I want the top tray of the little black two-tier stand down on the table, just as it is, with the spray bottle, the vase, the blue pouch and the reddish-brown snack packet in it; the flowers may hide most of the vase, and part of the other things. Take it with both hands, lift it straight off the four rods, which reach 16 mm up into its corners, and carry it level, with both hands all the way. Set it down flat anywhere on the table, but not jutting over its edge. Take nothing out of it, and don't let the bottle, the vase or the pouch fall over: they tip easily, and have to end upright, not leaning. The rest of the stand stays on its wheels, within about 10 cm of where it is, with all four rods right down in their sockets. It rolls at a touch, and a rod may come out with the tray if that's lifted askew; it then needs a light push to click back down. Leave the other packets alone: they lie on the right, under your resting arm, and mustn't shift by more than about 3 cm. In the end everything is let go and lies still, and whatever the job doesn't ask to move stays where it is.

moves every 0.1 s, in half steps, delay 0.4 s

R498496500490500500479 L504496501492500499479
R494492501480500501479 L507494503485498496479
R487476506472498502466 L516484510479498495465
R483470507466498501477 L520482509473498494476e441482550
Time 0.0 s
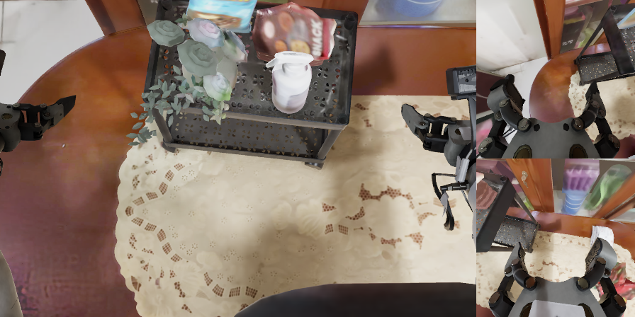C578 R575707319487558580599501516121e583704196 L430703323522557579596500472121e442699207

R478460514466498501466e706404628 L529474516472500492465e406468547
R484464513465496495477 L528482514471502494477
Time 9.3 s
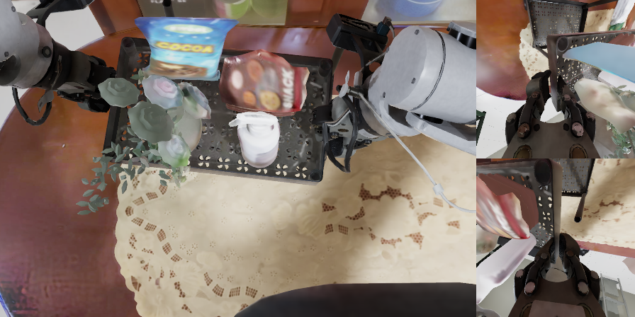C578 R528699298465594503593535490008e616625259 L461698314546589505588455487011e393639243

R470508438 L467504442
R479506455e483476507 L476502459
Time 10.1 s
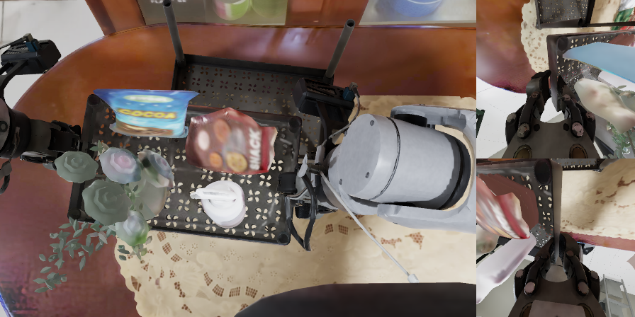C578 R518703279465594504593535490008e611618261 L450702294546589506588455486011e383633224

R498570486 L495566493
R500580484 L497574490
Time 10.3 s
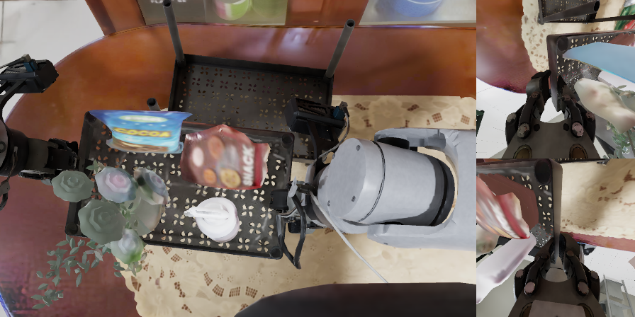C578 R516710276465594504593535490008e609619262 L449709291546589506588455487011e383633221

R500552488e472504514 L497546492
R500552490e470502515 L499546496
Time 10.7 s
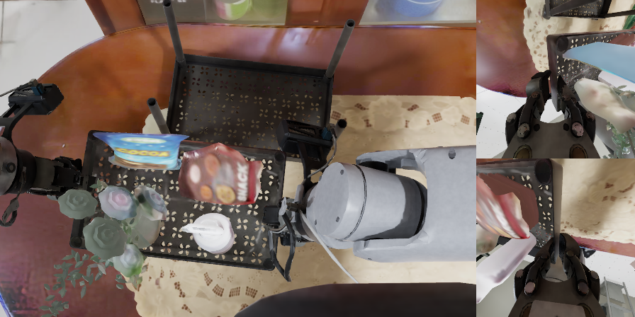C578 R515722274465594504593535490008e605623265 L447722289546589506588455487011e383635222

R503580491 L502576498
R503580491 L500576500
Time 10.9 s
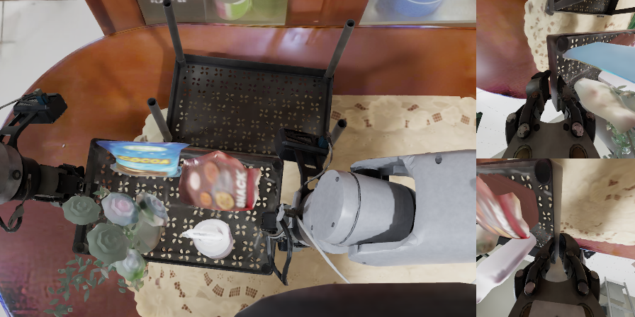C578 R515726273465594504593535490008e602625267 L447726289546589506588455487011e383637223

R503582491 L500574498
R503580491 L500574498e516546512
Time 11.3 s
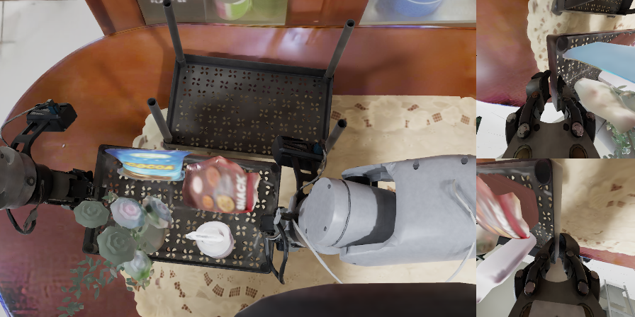C578 R515741274465594504593535490008e598632269 L447741289546589506588455487010e386643227

R503550491e495546495 L500544502
R500544490 L500538502
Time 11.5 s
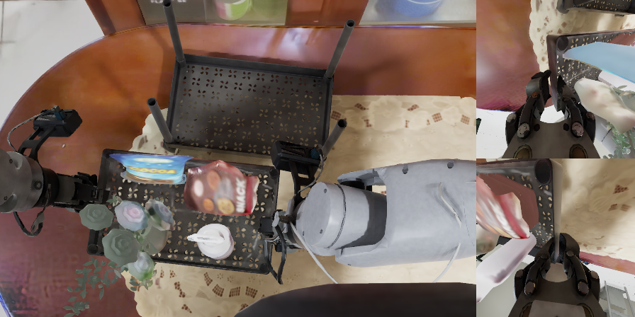C578 R515748274465594504593535490008e596637269 L447748288546589506588455486010e387647228

R501546496 L501540506
R503550491 L500544502
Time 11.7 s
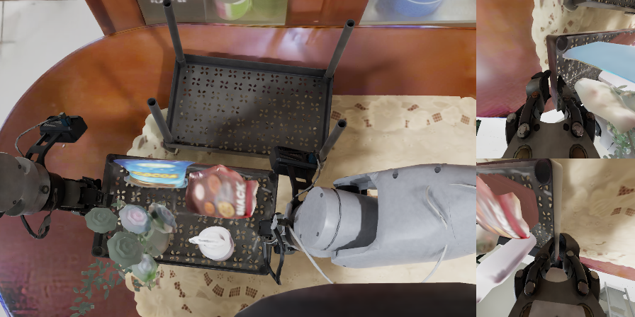C578 R515756274466594504593535491008e595642269 L447756288546589506588455487010e389651229

R503542491 L500536502
R501534492 L500528502
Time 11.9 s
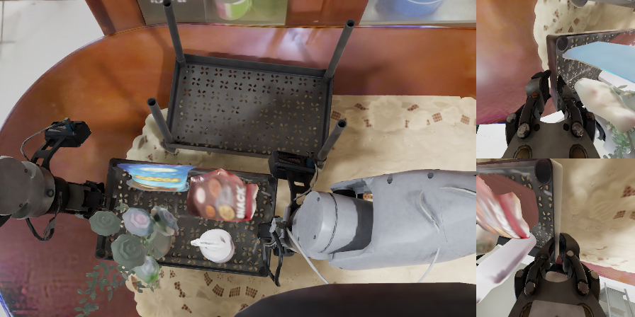C578 R515759274466594504593535491008e594646269 L447759288546589505588455487010e391654231

R501528492 L500522502
R501524494 L501518504
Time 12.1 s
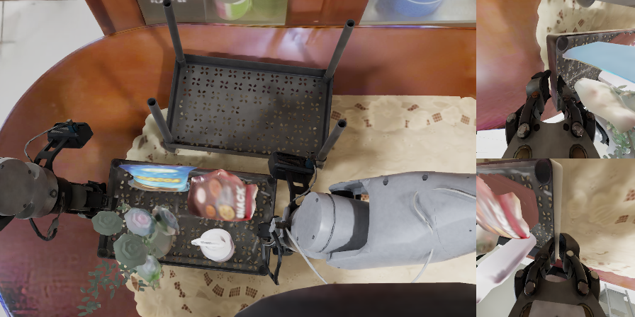C578 R515764273466594503593535490008e593648269 L447764288546589505588455487010e392656232

R503520493e499520494 L503514504
R503518493e499520494 L503512504
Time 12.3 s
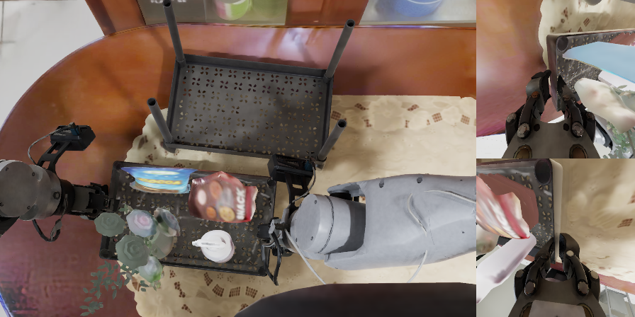C578 R515767273466594503593535490008e591650269 L447767288546589505588455487010e393658232

R501512494 L501508504
R501512494 L501508504
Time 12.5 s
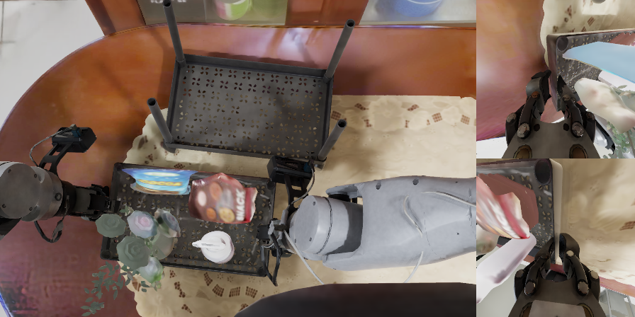C578 R515769273466594503593535490008e591652268 L447769288546589505588455487010e394659233

R501516494 L501510504
R501514494 L501508504
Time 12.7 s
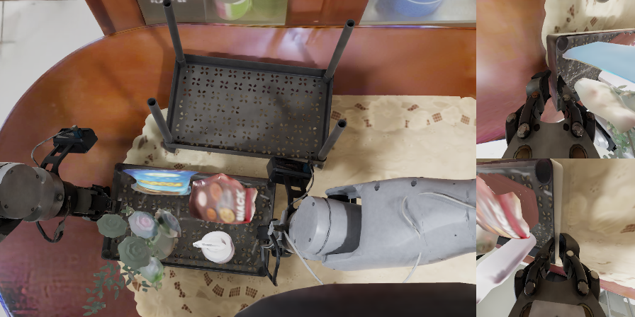C578 R515771273466594503593534491008e591653268 L447770288546589505589455487010e394660233

R501510494 L501504504
R501506494 L501500504
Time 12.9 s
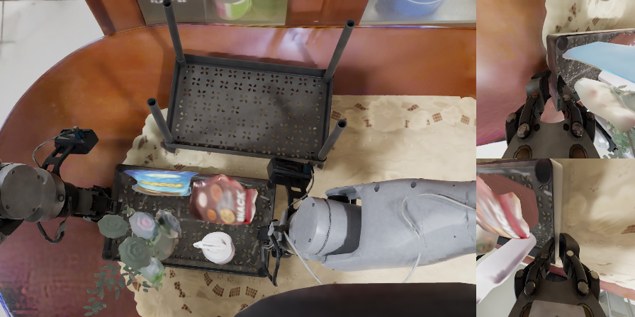C578 R515771273466594503593534490008e591654268 L447771288546589505588455487010e395661233

R501504494 L501500504
R501504494 L501500504
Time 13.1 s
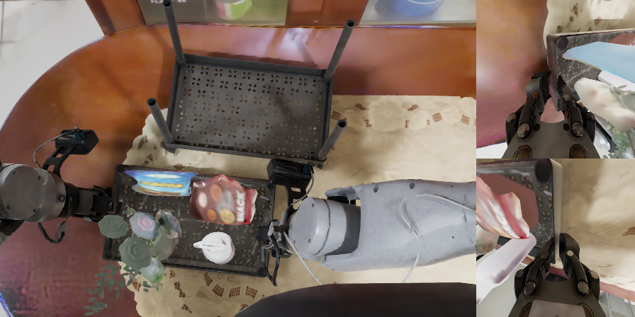C578 R515773273466594503593534490008e591655268 L447772288546589505588455487010e395661233

R501504494 L501500504
R501504494 L501500504
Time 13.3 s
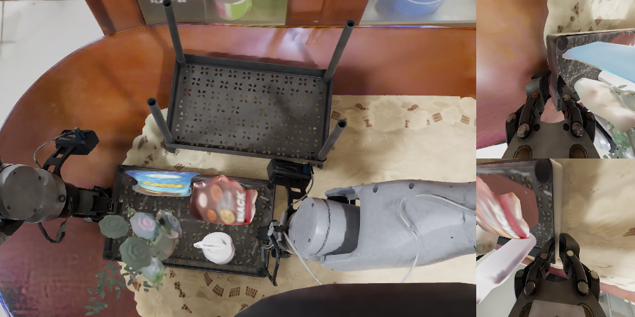C578 R515773273466594503593534490008e590655268 L447772288546589505588455487010e395661234

R501504494 L501500504
R501504494 L501500504
R501502496 L501500504
R501502496 L501500504
R501502496 L501500504
R501502496 L501500504
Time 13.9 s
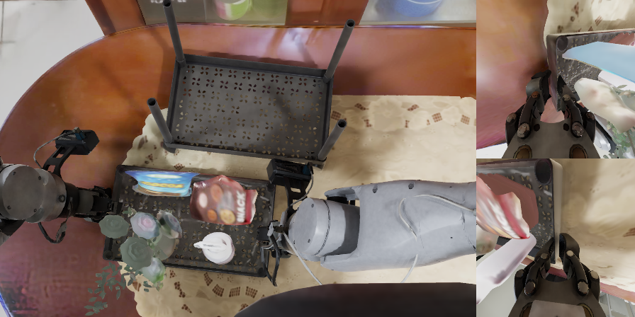C578 R515773273466594503593534490008e590655267 L447772288546589505588455487010e395661234

L501500504
L501500504
R500500498500500498530 L501500504502500500527
R500500498500500498530 L499500504502500500527
R498496502500500502523 L500496500500500498521
R493488507501500504506 L504492497500500498505
R499470508 L493478497
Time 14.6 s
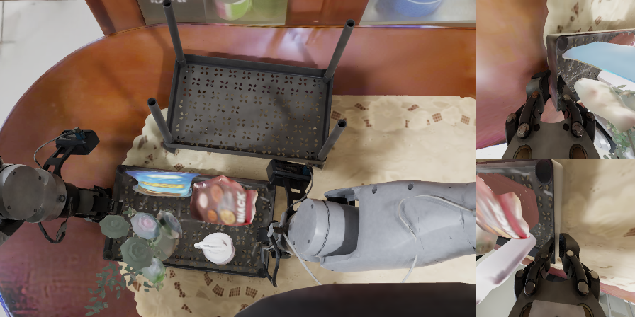C578 R516773272467594503594533490014e590655267 L447772288546589506588455487015e395661234

R502454510 L490464498
R502432502 L480444499
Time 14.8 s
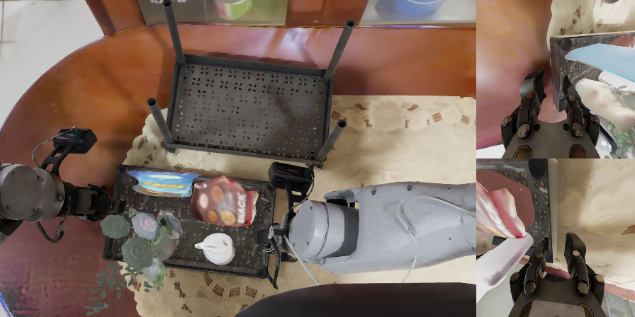C578 R516774271467594502594533491036e590655267 L446772289546589506588455487035e395661233

R503418491 L473432498
R502420484 L473432498
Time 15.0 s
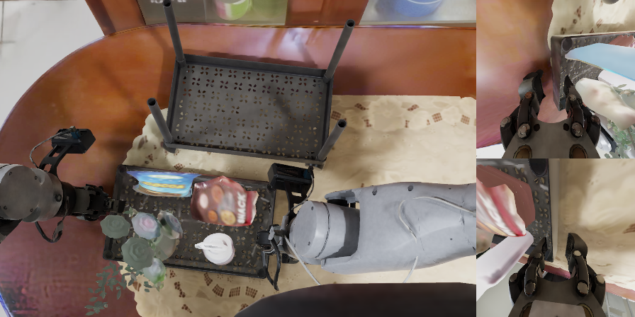C578 R517772271467595501594533491037e591654268 L445771288546589506589455487036e394660233

R501426482e545478487 L478440499
R497454492e531492489 L494466499
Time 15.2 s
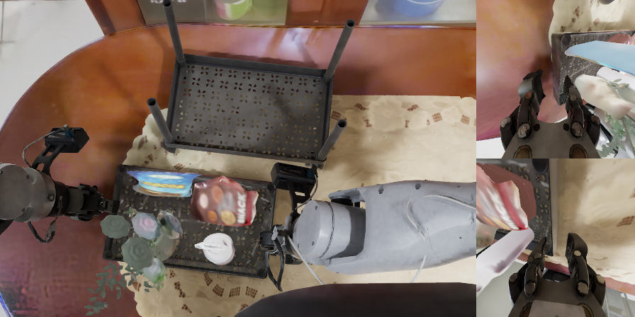C578 R518767270468595501594532491037e594651268 L443766288546589506589455487036e392656231

R491478505 L504486499
R492490511 L512496496
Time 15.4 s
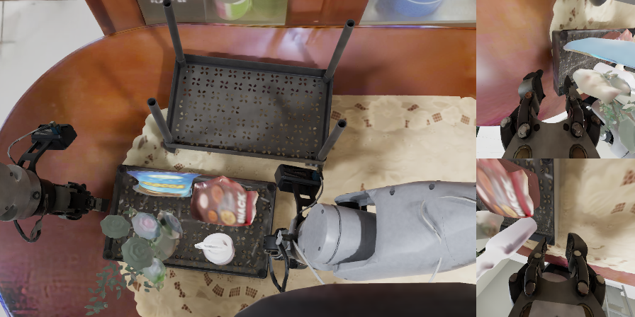C578 R519760267468595501594532490037e598647267 L439759288545589506589456488036e389652229

R492492511 L508498497
R492492511 L508498497
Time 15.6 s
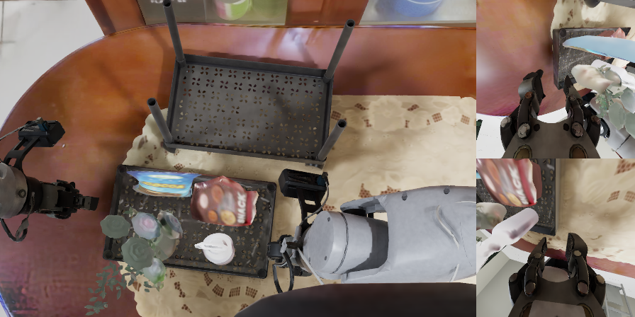C578 R520755264467595501594533491037e601646267 L437755288545589507589456488036e388650227

R495494509 L508498497
R495494509 L508498497
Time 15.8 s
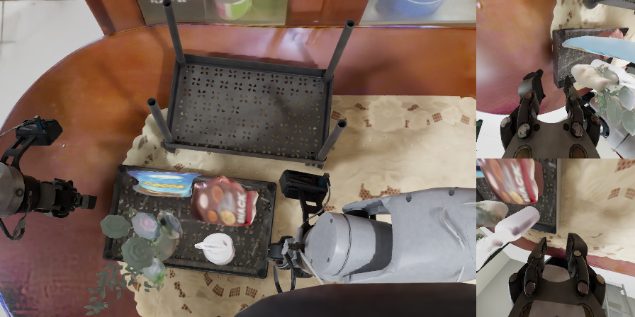C578 R520755265467594501594533491037e601646266 L437755288545589507589456487036e387649227

R495494509 L508498497
R497496507 L508498497
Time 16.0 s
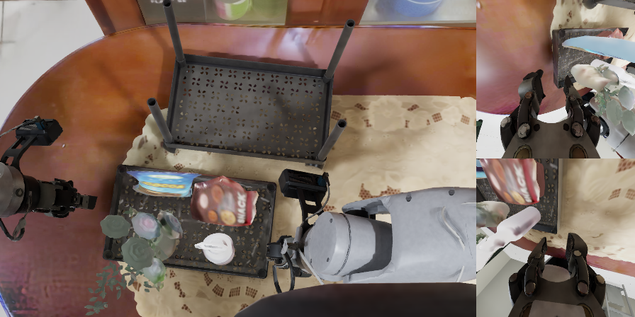C578 R519755265467594501594533491037e601646266 L437755288545589507589456487036e387649227

R499498504 L506498497
hold
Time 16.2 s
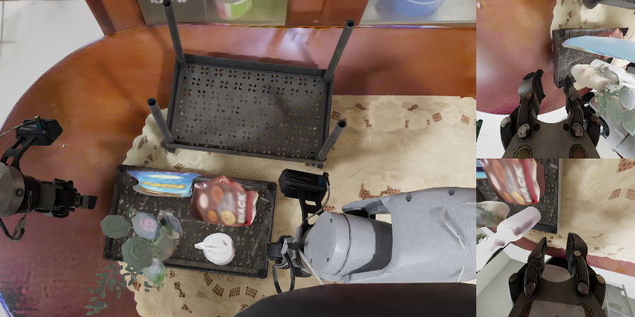C578 R519755265467594502594533490037e601646266 L437755288545589507589456487036e387649227

hold
hold
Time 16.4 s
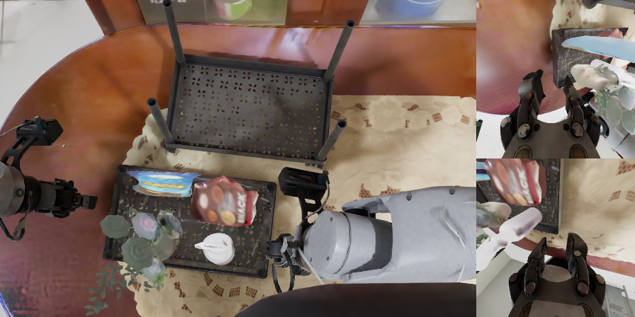C578 R519754266466594502594534490037e601645266 L437755288546589506588455487036e387649227

hold
hold
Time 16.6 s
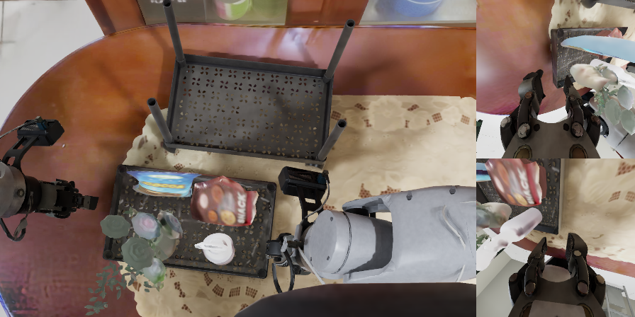C578 R519754266466594502594534490037e601645266 L438755288546589506588455487036e387649227

hold
hold
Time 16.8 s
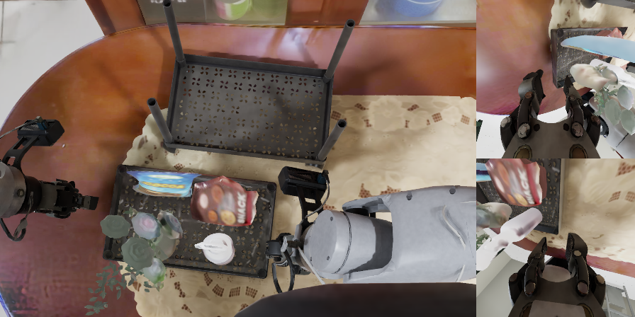C578 R519754266466594502594534491037e601645266 L438755288546589506588455487036e387649227

hold
hold
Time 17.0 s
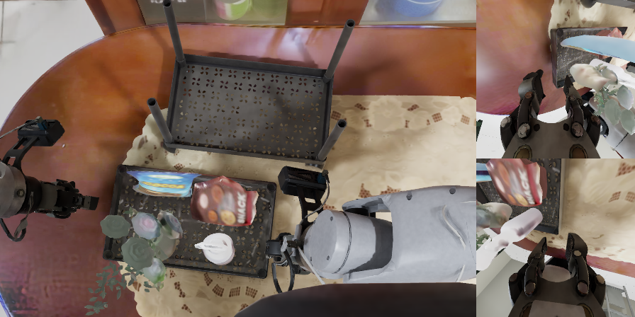C578 R519754266466594502594534491037e601645266 L438755288546589506588455487036e387649227

hold
hold
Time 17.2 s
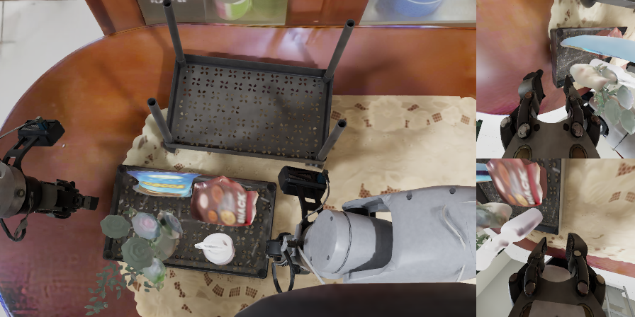C578 R519754266466594502594534491037e601645266 L438755288546589506588455487036e387649227

hold
hold
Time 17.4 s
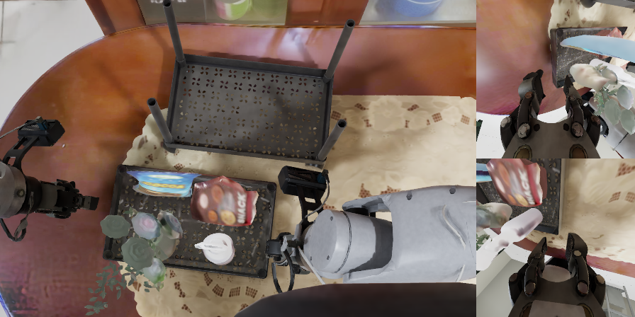C578 R519754266466594502594534491037e601645266 L438755288546589506588455487036e387649227

done
